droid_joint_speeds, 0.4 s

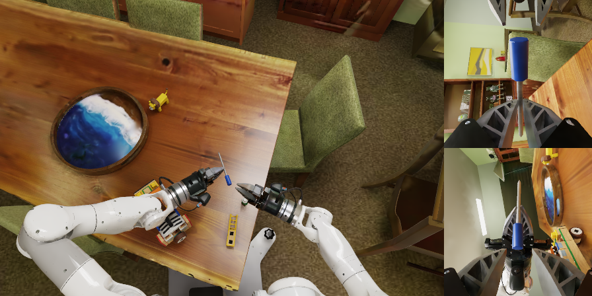R joints 66 29 -97 -108 136 42 22, 377 -104 221, 48 88 4, -13 12 -98, 29. L joints -14 -43 54 -117 3 9 34, 448 -43 220, 52 -83 -18, -14 12 -98, 5. Camera 55 -39 1285, 41 -1 -91, -4 -100 -1

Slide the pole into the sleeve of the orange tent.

[0.31, 0.19, -0.23, 0.01, -0.03, -0.09, -0.18, 0.66, 0.00, 0.00, 0.00, 0.00, 0.00, 0.00, 0.00, 1.00]
